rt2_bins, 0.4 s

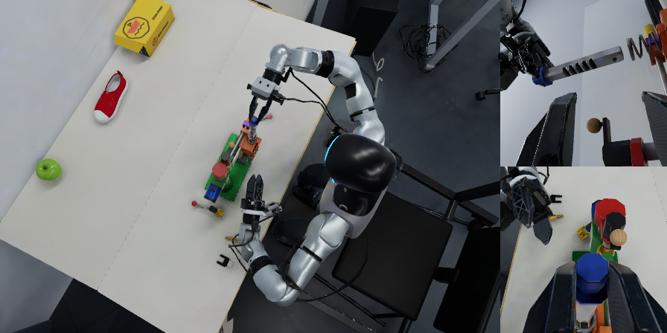R 305 -31 314, -4 88 -48, 100 5 1, 16. L 235 87 191, 35 -92 16, 41 0 -91, 39. Camera 156 274 1159, 11 -21 -97, -88 -47 0

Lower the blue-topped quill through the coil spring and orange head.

0 128 128 128 128 128 128 255 128 133 129 102 178 145 127
